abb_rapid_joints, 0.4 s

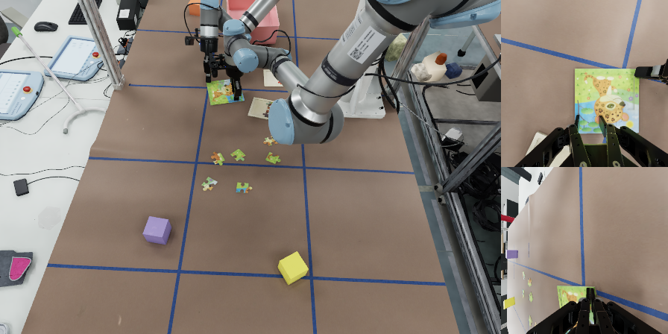R joints 41 -36 38 -16 128 83, 599 -38 20, 2 57 -82, -3 -82 -57, 5. L joints -31 -141 -72 -99 -111 -82, 475 43 18, 0 0 -100, 24 -97 0, 46. Camera 397 1098 1017, 0 -57 -82, -100 -3 2
T_ROB_R: MoveAbsJ [41.3,-36.1,38.0,-15.6,128.3,83.0], vmax, fine, tool0;
T_ROB_R: g_MoveTo 5.2;
T_ROB_L: MoveAbsJ [-31.0,-140.7,-72.4,-99.1,-110.9,-81.8], vmax, fine, tool0;
T_ROB_L: g_MoveTo 45.7;

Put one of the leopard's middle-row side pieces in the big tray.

T_ROB_R: MoveAbsJ [41.0,-38.6,43.9,-19.5,127.3,84.3], vmax, fine, tool0;
T_ROB_R: g_MoveTo 1.9;
T_ROB_L: MoveAbsJ [-33.4,-136.3,-79.3,-95.8,-112.5,-77.0], vmax, fine, tool0;
T_ROB_L: g_MoveTo 47.4;
